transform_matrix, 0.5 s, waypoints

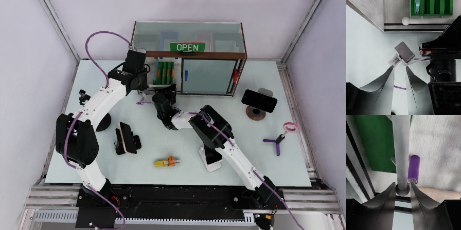R 526 30 55, 99 -4 -16, 16 0 99, 19. L 440 164 187, 71 -3 -70, -3 -100 1, 16. Camera -169 6 955, 51 2 -86, 2 -100 -2
right matrix: 0.042 0.157 0.987 0.526 0.999 0.001 -0.043 0.030 -0.007 0.988 -0.157 0.055; gripper: 0.019
left matrix: 0.704 -0.033 0.709 0.440 -0.016 -0.999 -0.030 0.164 0.710 0.010 -0.705 0.187; gripper: 0.016

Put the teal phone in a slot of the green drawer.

right matrix: 0.024 0.147 0.989 0.540 1.000 0.012 -0.026 0.030 -0.015 0.989 -0.146 0.054; gripper: 0.000
left matrix: 0.708 -0.029 0.705 0.441 -0.014 -1.000 -0.027 0.164 0.706 0.010 -0.708 0.183; gripper: 0.015
